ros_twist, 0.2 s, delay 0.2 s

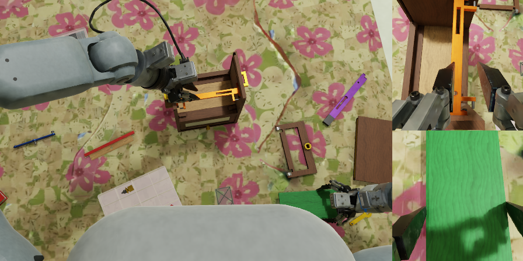R 160 -379 32, -1 50 -86, 100 5 1, 88. L 438 -1 284, 4 -56 -83, -98 -19 8, 25. Camera 97 6 1200, 26 0 -97, -2 -100 0

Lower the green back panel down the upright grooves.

right_twist: {linear: {x: 0.033, y: 0.094, z: 0.092}, angular: {x: 0.10, y: -0.31, z: 0.12}}
right_gripper: {position: 0.047}
left_twist: {linear: {x: -0.081, y: 0.060, z: 0.038}, angular: {x: -0.26, y: 0.26, z: 0.14}}
left_gripper: {position: 0.025}
